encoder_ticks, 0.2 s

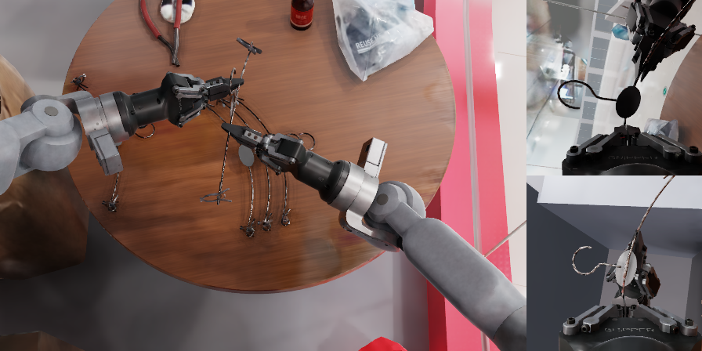R joints -27 64 -44 65 118 -29 -50, 508 103 246, 22 93 29, 16 26 -95, 2. L joints 5 -31 69 -82 17 -28 -25, 589 102 241, 50 -86 -11, -21 0 -98, 3. Camera 100 -13 1036, 39 6 -92, 15 -99 0
1740,2781,1544,2783,3393,1723,1479,2,2102,1696,2832,1115,2245,1726,1765,3

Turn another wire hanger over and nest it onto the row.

1740,2781,1544,2783,3393,1723,1479,26,2102,1696,2832,1115,2246,1725,1766,0
